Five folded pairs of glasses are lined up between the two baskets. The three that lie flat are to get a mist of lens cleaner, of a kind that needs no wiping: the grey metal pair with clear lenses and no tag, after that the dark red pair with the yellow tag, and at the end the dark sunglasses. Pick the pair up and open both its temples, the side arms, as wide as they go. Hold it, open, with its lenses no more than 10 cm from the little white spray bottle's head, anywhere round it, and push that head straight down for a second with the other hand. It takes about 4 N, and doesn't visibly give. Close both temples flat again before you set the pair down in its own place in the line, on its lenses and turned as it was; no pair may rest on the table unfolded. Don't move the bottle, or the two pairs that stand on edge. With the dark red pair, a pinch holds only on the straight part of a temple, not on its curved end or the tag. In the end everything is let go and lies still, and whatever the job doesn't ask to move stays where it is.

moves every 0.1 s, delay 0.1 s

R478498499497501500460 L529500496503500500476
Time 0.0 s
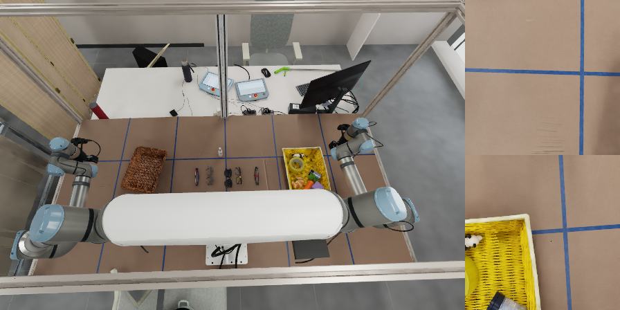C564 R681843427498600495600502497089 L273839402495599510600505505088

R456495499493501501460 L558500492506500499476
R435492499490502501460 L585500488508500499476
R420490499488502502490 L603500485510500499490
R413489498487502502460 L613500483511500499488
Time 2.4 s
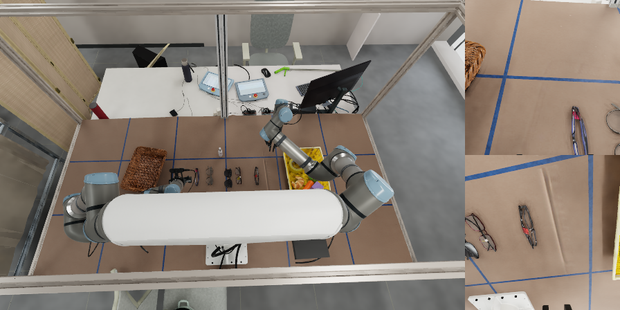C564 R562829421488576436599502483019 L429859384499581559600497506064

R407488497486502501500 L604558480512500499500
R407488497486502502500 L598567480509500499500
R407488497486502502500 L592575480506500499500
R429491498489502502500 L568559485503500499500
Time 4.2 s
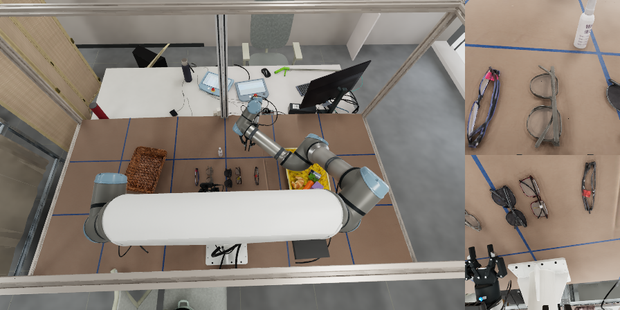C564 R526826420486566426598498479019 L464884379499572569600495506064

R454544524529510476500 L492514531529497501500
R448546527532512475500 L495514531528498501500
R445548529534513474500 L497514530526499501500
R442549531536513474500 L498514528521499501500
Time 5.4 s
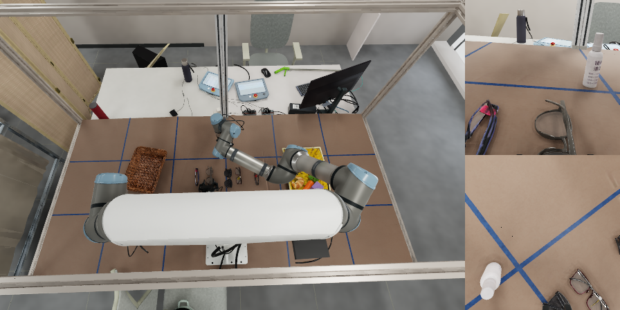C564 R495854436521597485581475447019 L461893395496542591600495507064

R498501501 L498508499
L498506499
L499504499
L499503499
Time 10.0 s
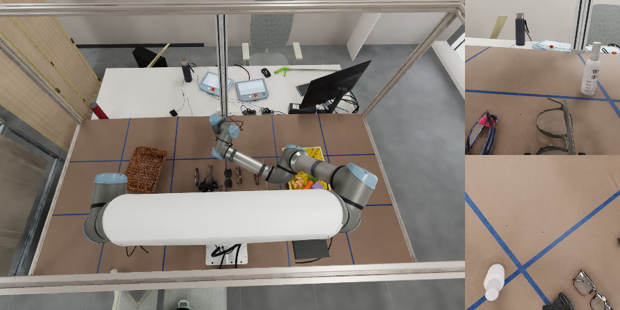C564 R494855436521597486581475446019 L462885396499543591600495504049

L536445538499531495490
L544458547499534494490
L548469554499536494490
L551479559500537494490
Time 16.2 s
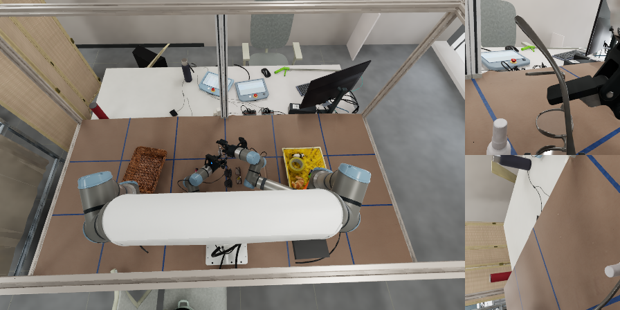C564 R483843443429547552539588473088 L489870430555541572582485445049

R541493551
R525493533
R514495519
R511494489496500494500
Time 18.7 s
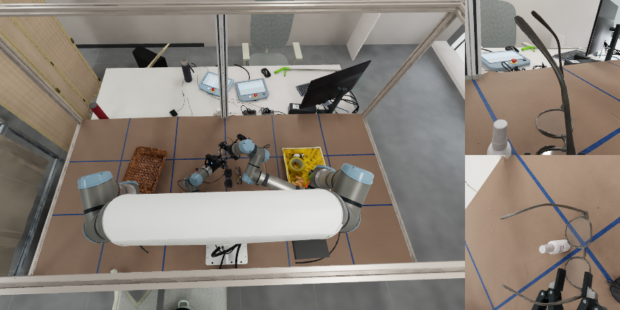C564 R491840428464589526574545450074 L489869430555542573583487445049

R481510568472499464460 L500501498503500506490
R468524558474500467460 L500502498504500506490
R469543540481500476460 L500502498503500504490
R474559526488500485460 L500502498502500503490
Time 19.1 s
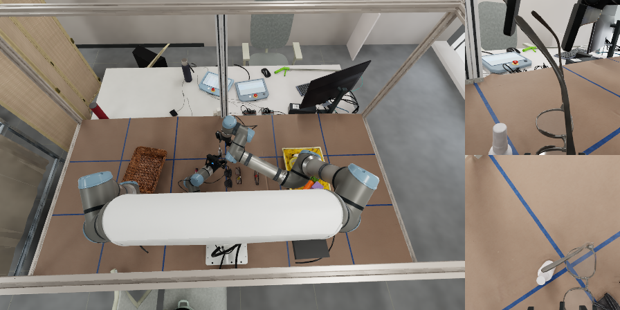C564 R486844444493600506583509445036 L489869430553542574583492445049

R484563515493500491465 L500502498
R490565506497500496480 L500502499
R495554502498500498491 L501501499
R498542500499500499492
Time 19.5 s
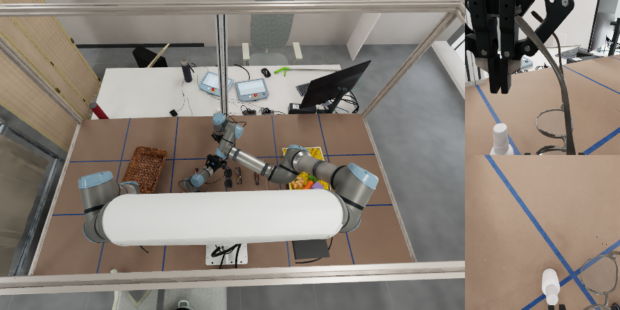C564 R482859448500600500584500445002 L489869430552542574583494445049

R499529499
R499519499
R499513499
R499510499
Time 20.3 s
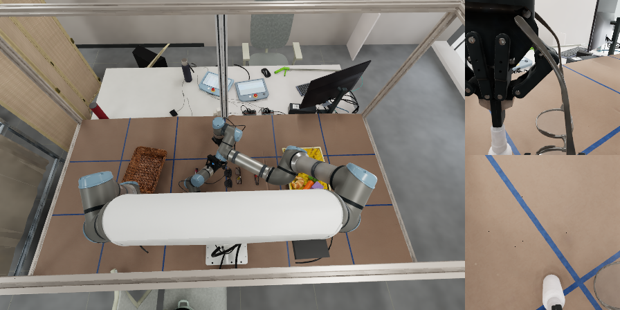C564 R481867448500600500584500445001 L489869430552542574583494445049

R505508496
R505508496
R505508496
R505508496
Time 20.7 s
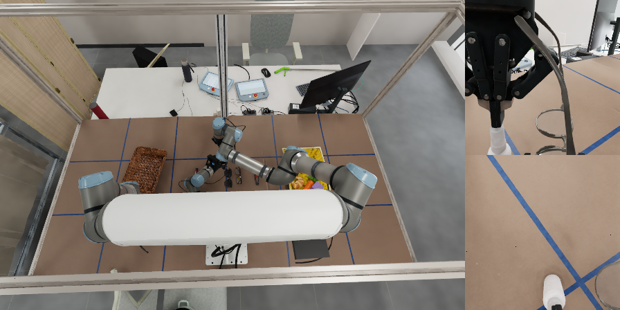C564 R481867448499600501584501445001 L490869430552542574583494445049

R505508496
R505508496
R505508496
R505508496
R505508496
R505508496
R505508496
R505508496
R505508496
R505508496
R505508496
R503500498
R501493499
R501479499
R500466499
R505452497503501505500
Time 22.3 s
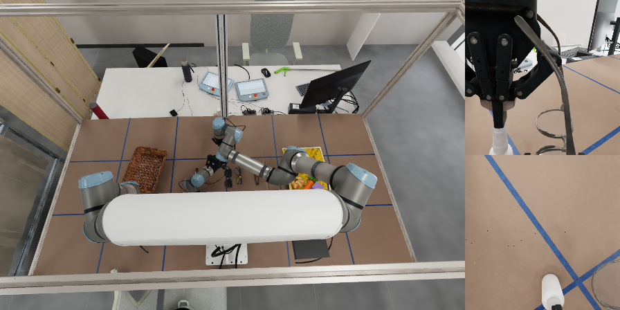C564 R482866447500600499584499445001 L489869430552542574583494445049

R510442495507501510500
R528451483515504520500
R545462472521506528500
R556474467529506538500
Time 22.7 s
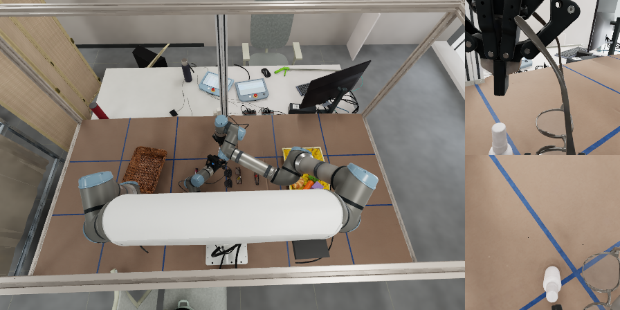C564 R483855446492600505583510445001 L489869430552542574583494445049

R563483465534505546500
R569493476536503549500
R574499490537501551500
R570502515535501548500
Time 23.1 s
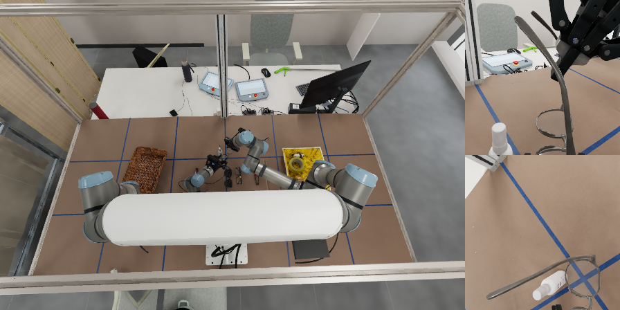C564 R499851440455583534568556452001 L489869430552542574583494445049

R566506537533500545500
R546507548527500537500
R528507553522500529500
R508504551515500520500
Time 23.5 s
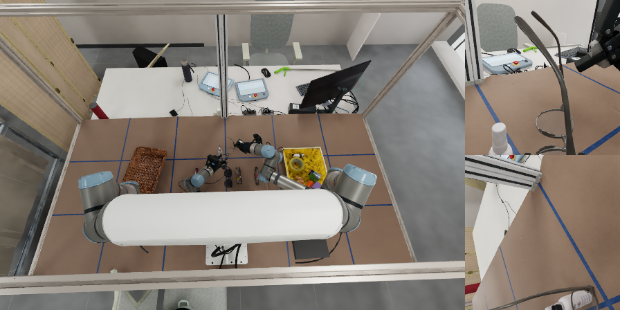C564 R510853448432554550544584468001 L489869430552542574583494445049

R489500545509501512500
R480496527505501507500
R476493511502501503500
R473490487
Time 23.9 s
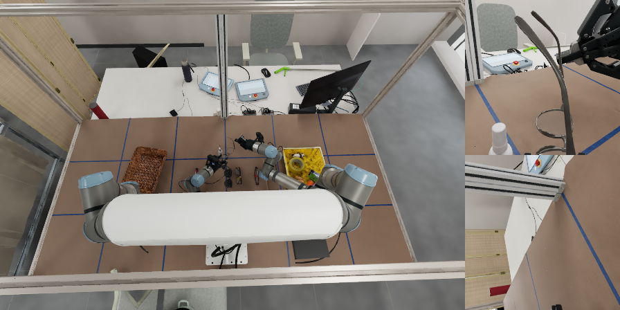C564 R507853457427543554535590475001 L489869430552542574583494445049

R469489468
R464498452
R462509443
R468528448
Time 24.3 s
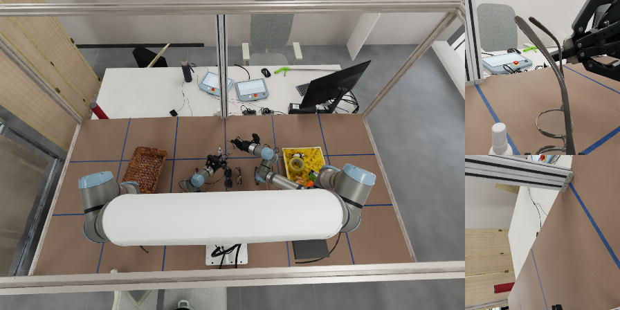C564 R499851449427542554534591475001 L489869430552542574583494445049

R475543455499500498500
R485543468498500497500
R492539478497500497500
R496526487498500497500
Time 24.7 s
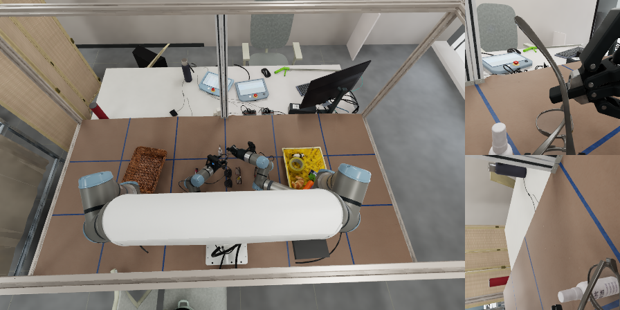C564 R494860439428544553535590474001 L489869430552542574583494445049

R498516493
R508488477497496499500
R517463460495493500500
R505455449495491501500
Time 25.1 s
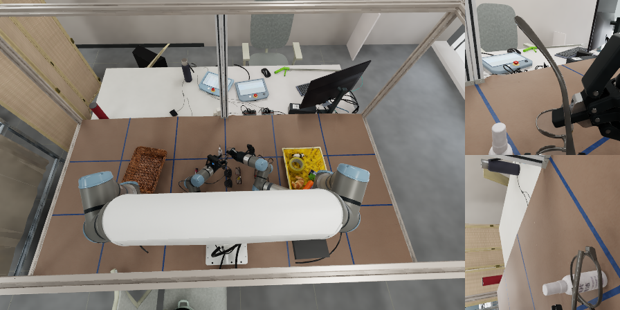C564 R494861435427546551537589473001 L489869430552542574583494445049

R491454446496491502500
R475459447497492503500
R463465447497492503500
R451479472498494502500
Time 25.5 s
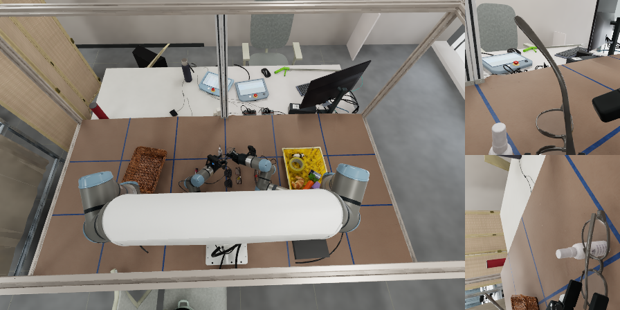C564 R491850422423546544537589473001 L489869430552542574583494445049

R443491498499496501500
R456498515
R472503524500501500500
R499503533501504499500
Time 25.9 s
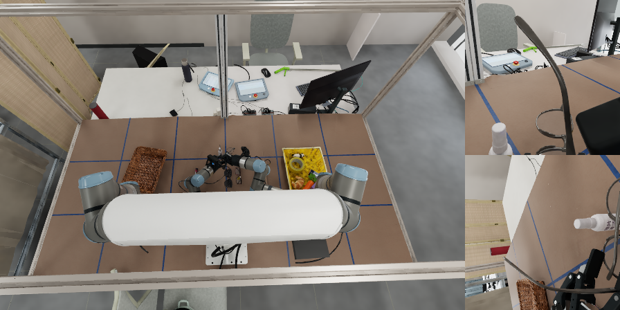C564 R480848420421545541537589473001 L489869430552542574583494445049

R520500541503507498500
R538507549504510497500
R549515556505512496500
R548532548504510497500
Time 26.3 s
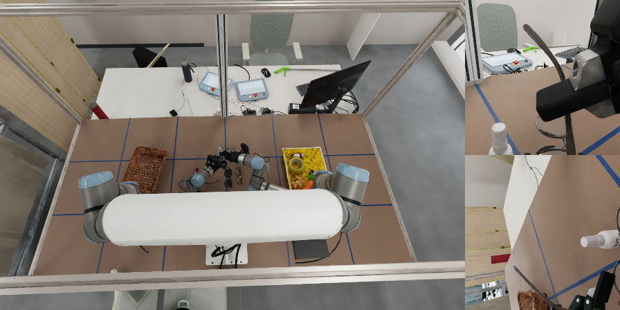C564 R484848430424545547537589473001 L489869430552542574583494445049

R544545539502507497500
R533543526501505498500
R524537516
R515524509
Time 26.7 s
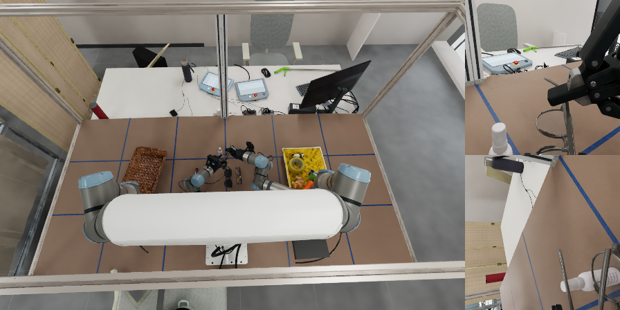C564 R493858439428546552537589473001 L489869430552542574583494445049

R508514505
R507497493498500497500
R506483482495500494500
R511479476488500485500
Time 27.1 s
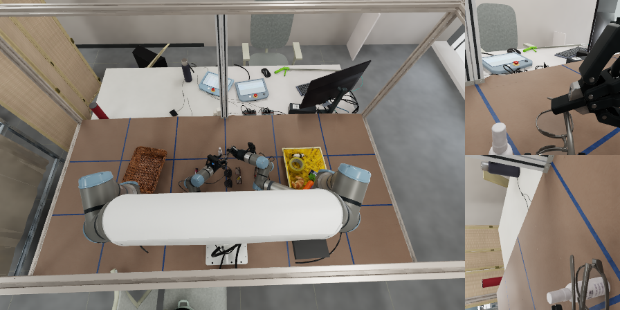C564 R495860439429547552538588472001 L489869430552542574583494445049

R516479473483500478500
R521481474478500471500
R524484475475500468500
R521488480480501474500
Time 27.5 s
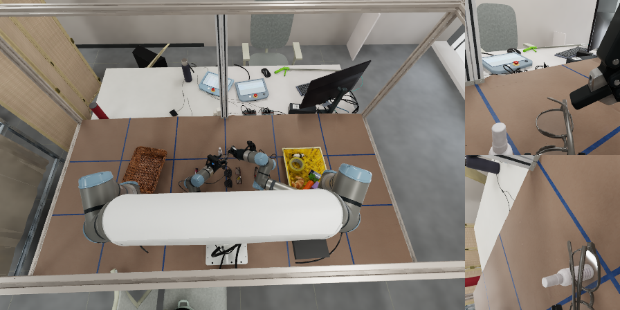C564 R498855433440566544554575461001 L489869430552542574583494445049

R516492486486501482500
R510494492492501490500
R506496496496500495500
R503498499498500498500
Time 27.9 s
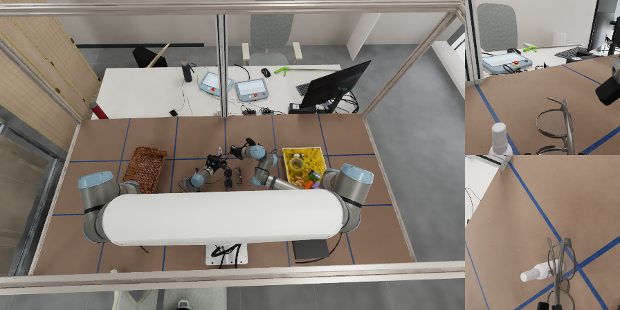C564 R501854430451579536564561453001 L489869430552542574583494445049

R502498500
R501499501
hold
hold
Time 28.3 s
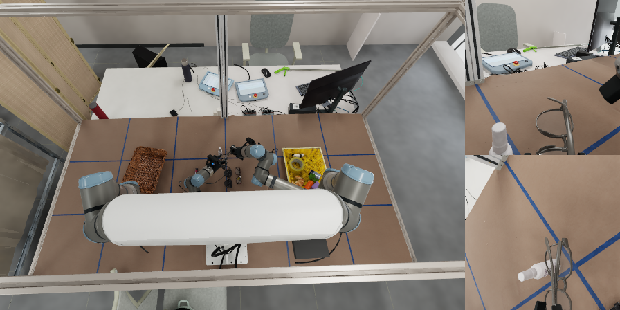C564 R502853430452580535565560453001 L489869430552542574583494445049

hold
hold
hold
hold
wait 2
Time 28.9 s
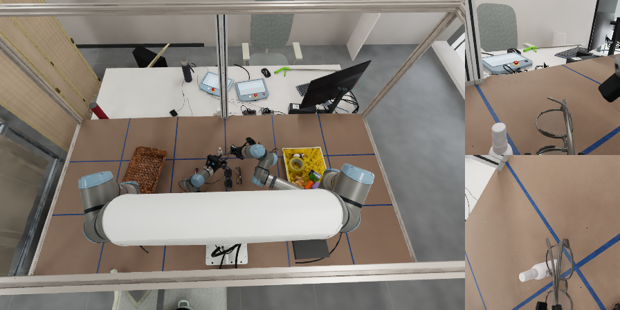C564 R502853430451580536564560453001 L489869430552542574583494445049

hold
hold
R513498489504497493540 L488500484500497500490
R526497479508493487540 L476500468500495500490
R536497465511489482540 L465499453500486500490
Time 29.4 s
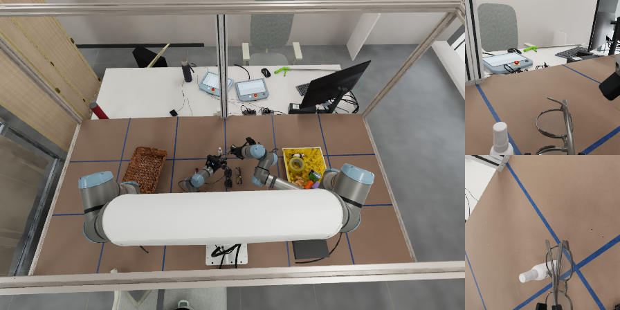C564 R503853429453580537566560455001 L488870428551542575584494446049

R542498456513487478540 L458498444500477500490
R540501448515486476536 L453498440500470501490
R537504443515485475521 L450499438500466501490
R531509440516485475511 L448505438501464501490
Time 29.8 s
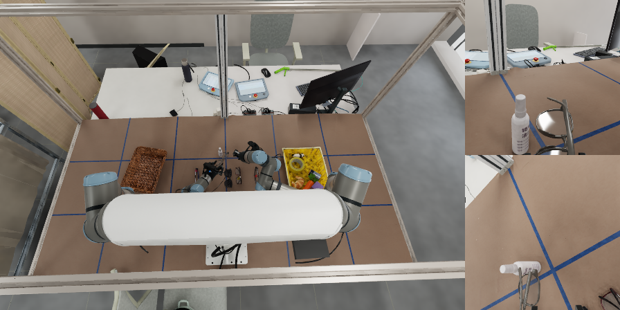C564 R512853420462583541578553467041 L479870417538543582592494460049

R526512438516484475511 L448510439501463501490
R521517437516484475500 L453525447502463501490
R516521437516484475500 L459538454502463501490
R511527439516485474500 L470546466502472501490
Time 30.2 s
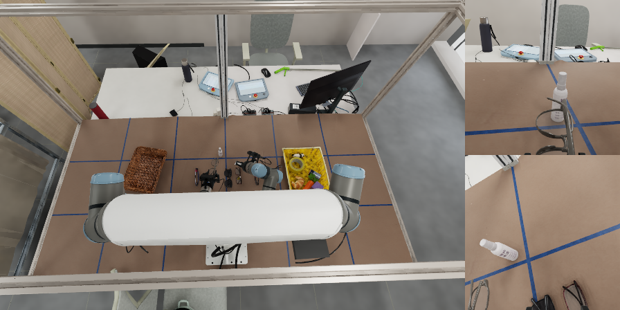C564 R519856404474583550592537487051 L466875401506544590600495495049

R507531441516485474500 L479550476502482500490
R503537445516485474500 L489544485502490500490
R499542448516484475500 L493541492501495500490
R496548454515486478500 L497532496
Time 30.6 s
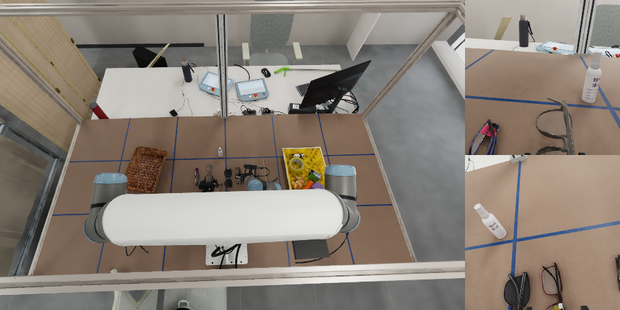C564 R520864391485579559598517502051 L461886396493542590599496510049

R494554460513488481500 L499525498
R491558468509491486500 L501518498
R489561474505494491500 L501513499
R490547483503497495500 L501508499
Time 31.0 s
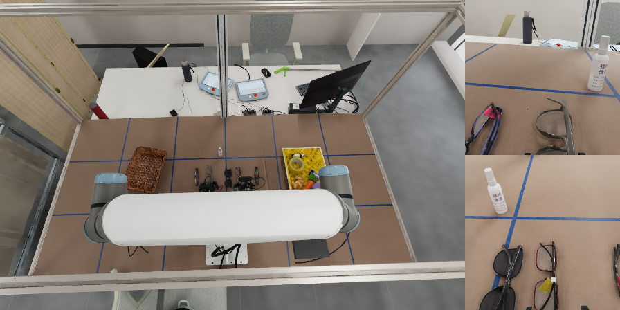C564 R519877382490575566599502513051 L461892395491542590599496511049

R493533489501498498500 L501505499
R496519494 L501503499
R498509497 L502501499
R499504498 L502501499
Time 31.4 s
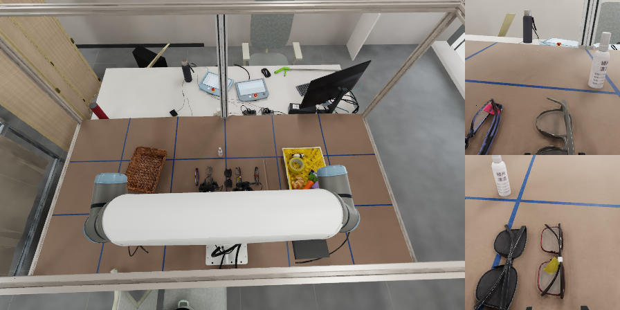C564 R518885379491574566599500514051 L461893395491542590599496511049

R500502499
hold
hold
hold
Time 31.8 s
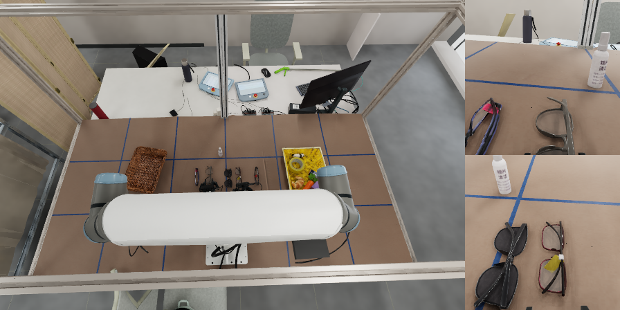C564 R518886379490574566599500514051 L461893395492542590599496511049

hold
hold
L499500500500500500515
L499500500500500500515
L499500500500500500515
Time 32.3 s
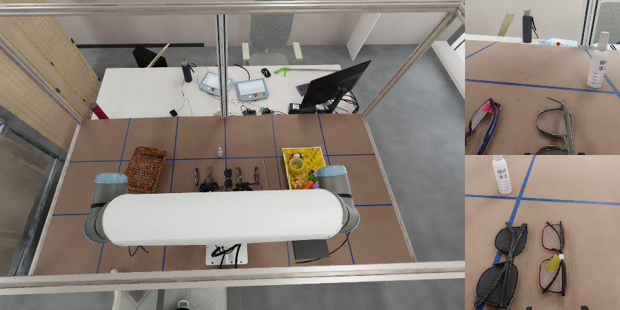C564 R518886379490574566599500514051 L461893395492542590599496511049

L499500500500500500515
L499488498500500500515
L499476497
L500457498496500500500
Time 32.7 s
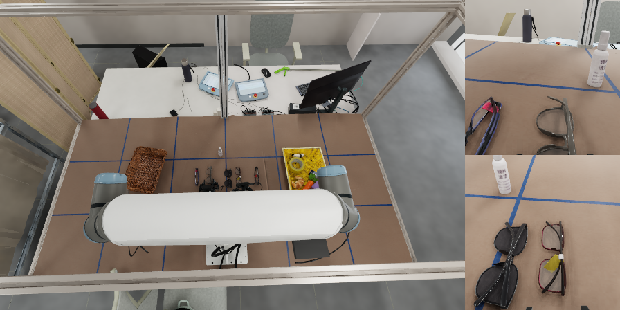C564 R518886379490574566599500514051 L461892395492542590599496511064

L500443499492500500500
L500451500493500500500
L499463502494500500500
L499477502497500500500
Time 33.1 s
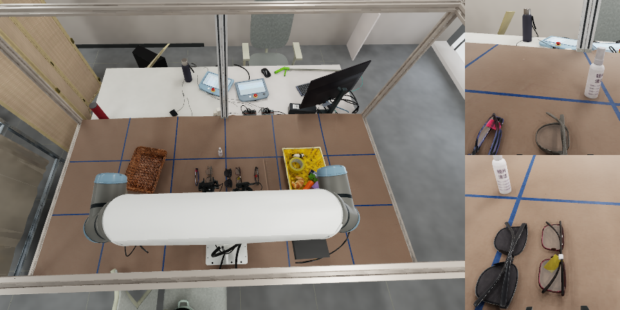C564 R518886379490574566599500514051 L461881394492547588599496511064

L499488502
L500493502
L500496501
L500497501
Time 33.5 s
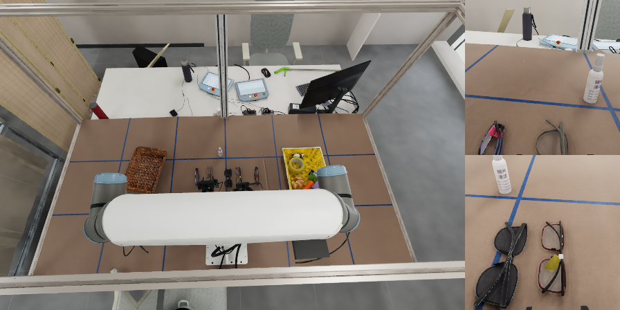C564 R518886379490574566599500514051 L461878394492548587599496511064

hold
hold
hold
hold
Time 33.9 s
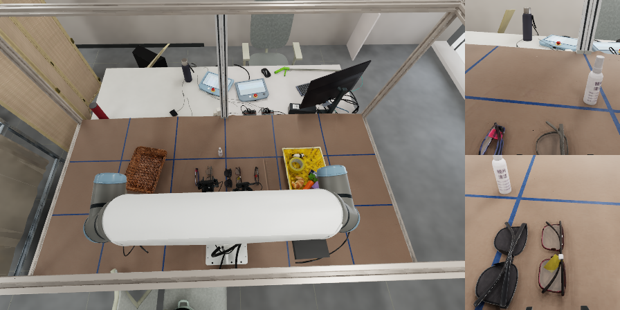C564 R518886379490574566599500514051 L461878394492548587599496511064

hold
R498501507508501501500 L499490505494499492460
R497502513516501502500 L498479511488497485460
R496504520524501502500 L498469519482496478460
R496507524528501503500 L499463525479495474490
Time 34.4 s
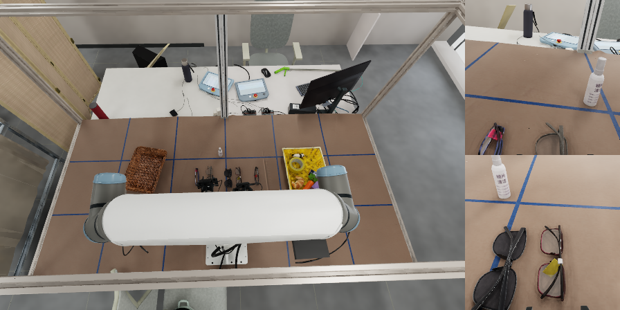C564 R518886381490569572599500514051 L460875396494554584599490513052

R496510526528501503500 L500462531477495471466
R497512527526500503500 L502463535476495470482
R497513526521500502500 L504467539476495469494
R497513524516500502500 L505470541476495469494
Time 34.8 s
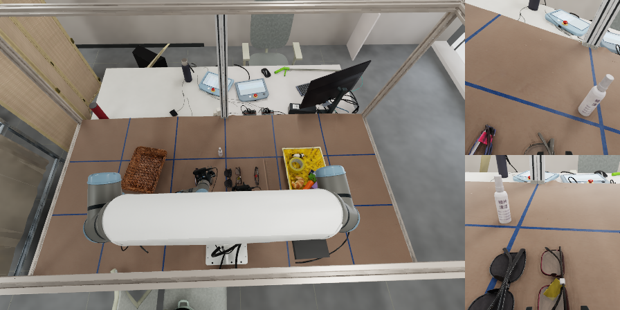C564 R516888388489550586599500513051 L460867404506568573593469522020

R497512521510500501500 L507474544476495469500
R498510520506500501500 L508477546476495469500
R499509515503500500500 L509480548476495469500
R499508510 L509483549476495469500
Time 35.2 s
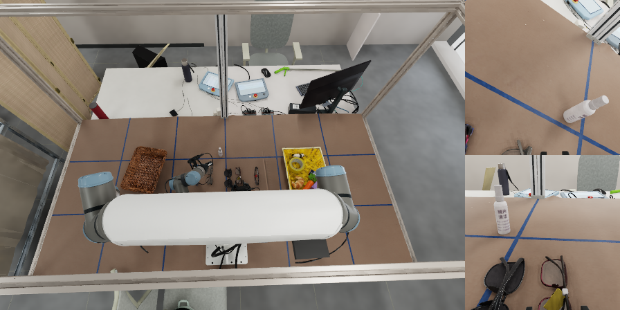C564 R516891393488543590599500513051 L461861415522578559581451534018

R500508505 L509486550475495469500
R500507502 L509488551475495470500
R501507500 L507491539481496477500
R502507498 L505493527487497485500
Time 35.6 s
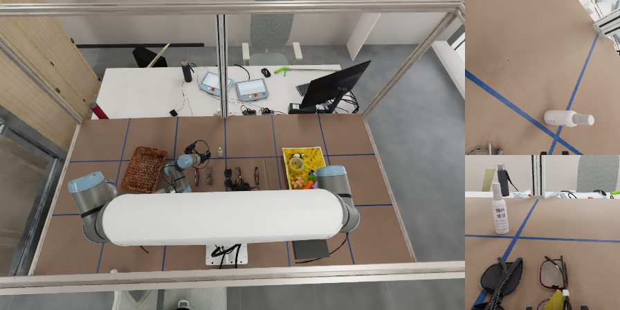C564 R516893394488543590599500513051 L463858427540580545564440548018

R501505498 L503495515493499491500
R501504498 L502497507496499496500
R500503498 L501499503
R500503498
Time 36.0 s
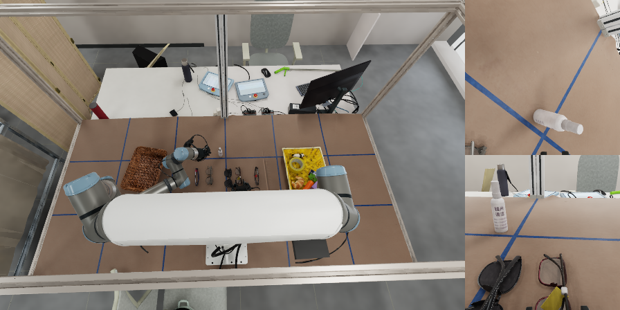C564 R516894394488542590599500513051 L463857431546579541559439552018

R500502498
R500502498
R500502498
R500502498
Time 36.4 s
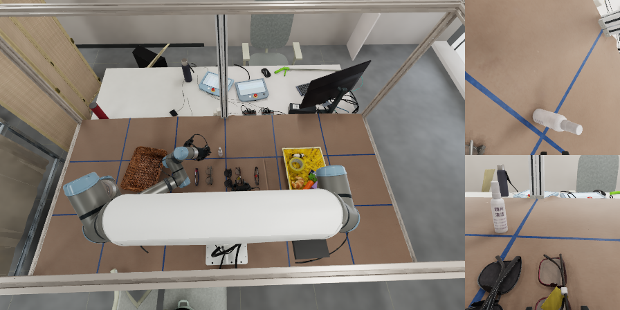C564 R516894394488542590599500513051 L464857431546579541559439553018

R500502498
R500502498
R500502498
R500502498
R500502498
R500502498
R500502498
R500502498
R500502498
R500502498
R500502498
R500502498
R500502498
R500499499
R500495500
R500496501
R501496502
R501499502
hold
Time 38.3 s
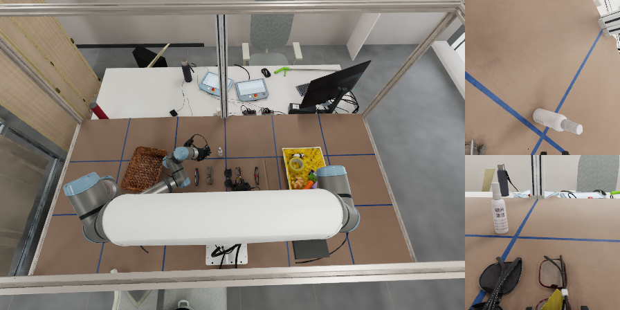C564 R516893395488542590599500513051 L464857431546579540559439553018

hold
hold
R500501500500500500460
R500501500500500500460
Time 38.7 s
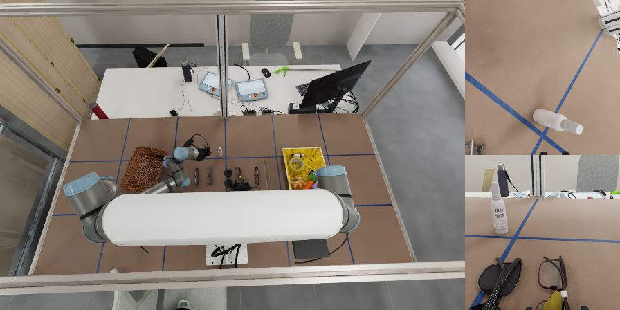C564 R516893395488542590599500513051 L464857431546579540559439553018

R500501500500500500460
hold
R497481501500500500460 L499501502
R494462503500500500461 L499502503
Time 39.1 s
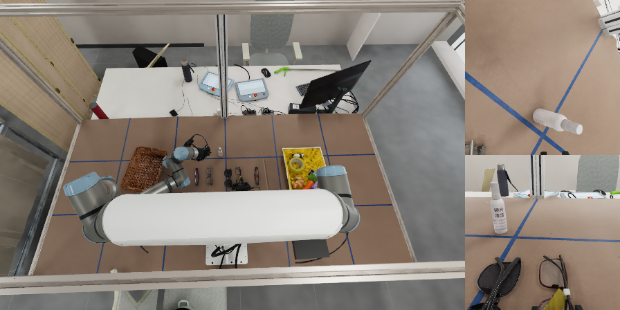C564 R516893395488542590599500513040 L464857431546579540559439553018

R485447509503493493461 L499502503
R477439514506487486490 L500502503
R465443523508481480490
R455449530510477476490
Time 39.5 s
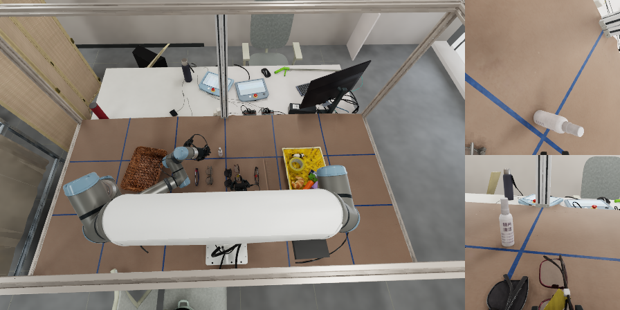C564 R512881397485541590598492519040 L463858431546579541559439553018

R446460537511475475490
R441470542511474473490
R439479546512473473490
R438485548512473473490
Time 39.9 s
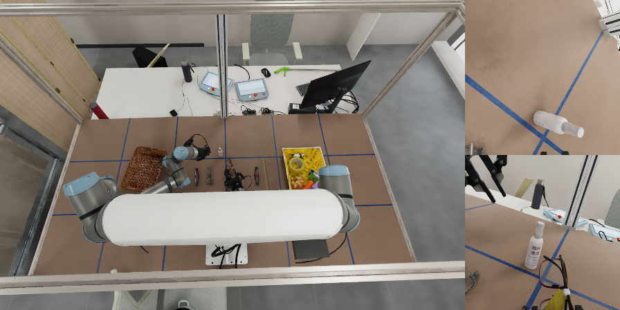C564 R499872406475537589588470537040 L463858432546579540559439553018

R439490551512472472490
R439493553512472472490
R441495555510477477490
R443497557508482482490
